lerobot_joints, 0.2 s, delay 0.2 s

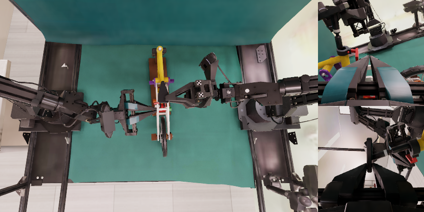R joints -1 -16 40 -13 -27 100, -28 -11 348, -10 99 3, 4 3 -100, 8. L joints -14 -9 52 -25 -46 41, -43 34 256, 6 -100 1, -92 -6 -39, 0. Camera -150 25 793, 22 -2 -97, 0 -100 2
{"right_j1.pos": -0.8, "right_j2.pos": -16.1, "right_j3.pos": 40.3, "right_j4.pos": -12.8, "right_j5.pos": -26.8, "right_j6.pos": 99.8, "right_grip.pos": 13, "left_j1.pos": -14.2, "left_j2.pos": -8.9, "left_j3.pos": 51.7, "left_j4.pos": -24.6, "left_j5.pos": -45.8, "left_j6.pos": 40.5, "left_grip.pos": 0}

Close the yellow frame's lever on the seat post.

{"right_j1.pos": 0.7, "right_j2.pos": -16.4, "right_j3.pos": 39.5, "right_j4.pos": -9.3, "right_j5.pos": -23.9, "right_j6.pos": 97.3, "right_grip.pos": 0, "left_j1.pos": -14.2, "left_j2.pos": -8.9, "left_j3.pos": 51.7, "left_j4.pos": -24.6, "left_j5.pos": -45.8, "left_j6.pos": 40.5, "left_grip.pos": 0}
